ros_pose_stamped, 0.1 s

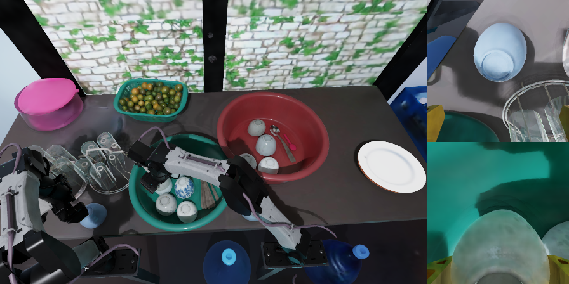R 268 151 69, 21 24 -95, 76 -65 1, 67. L 156 390 148, 6 -7 -100, 74 67 0, 93. Camera -125 -46 865, 57 -1 -82, -4 -100 -1
right_pose: {position: {x: 0.2682, y: 0.1514, z: 0.0694}, orientation: {x: -0.895, y: -0.415, z: -0.149, w: 0.066}}
right_gripper: {position: 0.0672}
left_pose: {position: {x: 0.1564, y: 0.3900, z: 0.1476}, orientation: {x: 0.404, y: 0.914, z: -0.019, w: 0.039}}
left_gripper: {position: 0.0929}

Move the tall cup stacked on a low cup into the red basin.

right_pose: {position: {x: 0.2702, y: 0.1550, z: 0.0817}, orientation: {x: -0.894, y: -0.414, z: -0.155, w: 0.072}}
right_gripper: {position: 0.0261}
left_pose: {position: {x: 0.1565, y: 0.3900, z: 0.1474}, orientation: {x: 0.404, y: 0.914, z: -0.019, w: 0.039}}
left_gripper: {position: 0.0926}
